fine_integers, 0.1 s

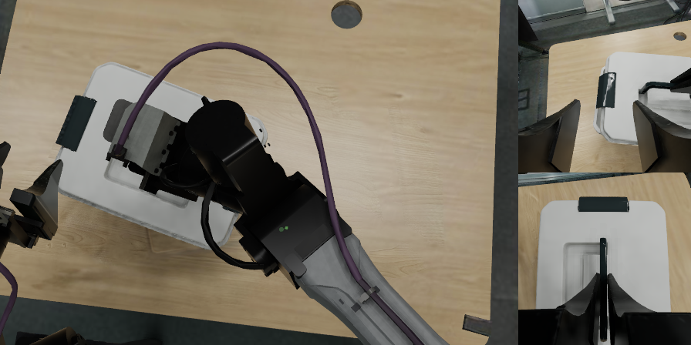R 277 137 233, 30 84 -45, 95 -25 16, 7. L 235 254 297, 97 -16 -17, -17 -98 -7, 56. Camera 99 -13 949, 23 3 -97, 12 -99 0
27726,13748,23276,-17459,-14947,-12306,699,23479,25368,29665,23450,-2740,19839,5649

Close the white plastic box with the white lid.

28143,14151,21870,-17625,-14737,-12519,0,23484,25364,29688,23433,-2763,19873,5650
